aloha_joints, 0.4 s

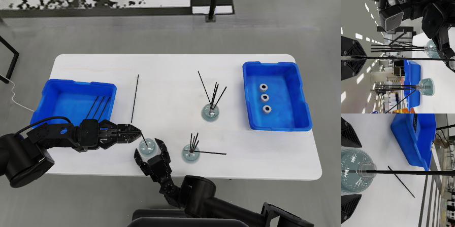R joints -13 -20 71 -102 -30 14 -40, 365 131 23, 78 46 -41, 51 -86 0, 80. L joints 52 106 12 -114 -115 38 35, 340 126 252, 11 -97 -19, 99 11 2, 3. Camera 151 -1 856, 39 4 -92, 3 -100 -3
[0.916, 1.843, 0.210, -1.997, -2.003, 0.656, 0.620, 0.03, -0.227, -0.351, 1.231, -1.781, -0.530, 0.238, -0.704, 0.78]

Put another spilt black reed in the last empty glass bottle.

[0.966, 1.865, 0.229, -1.974, -2.007, 0.687, 0.607, 0.00, -0.227, -0.351, 1.231, -1.781, -0.530, 0.238, -0.704, 0.58]
